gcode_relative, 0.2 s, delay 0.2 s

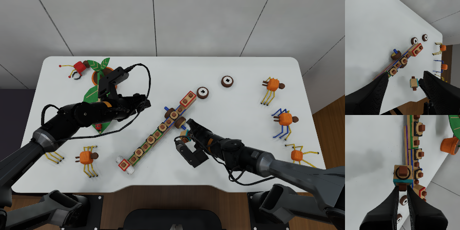R 228 -84 120, 51 37 -78, 53 59 62, 13. L 291 93 213, 38 -55 -75, 9 -78 62, 61. Camera -1 -1 854, 38 -1 -93, -2 -100 1

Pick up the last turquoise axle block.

T1 G91 G1 X9.9 Y10.5 Z16.2 A6.5 B1.2 C-0.4 S0.2
T2 G91 G1 X-1.6 Y-2.2 Z11.1 A-5.5 B5.5 C2.4 S61.5
